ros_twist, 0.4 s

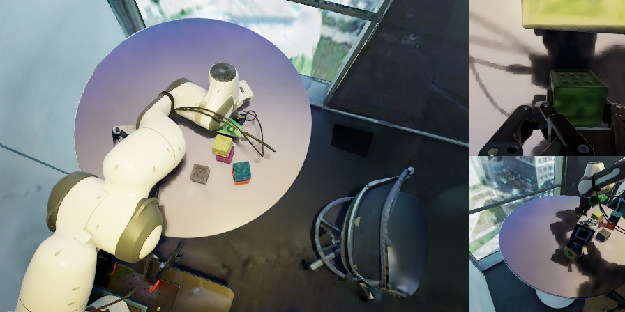R 736 -142 31, 0 0 -100, -2 100 0, 55. Camera 321 -304 1051, 28 9 -95, 30 -95 0

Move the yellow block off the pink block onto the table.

twist: {linear: {x: 0.000, y: -0.001, z: -0.004}, angular: {x: -0.01, y: 0.02, z: 0.00}}
gripper: {position: 0.088}
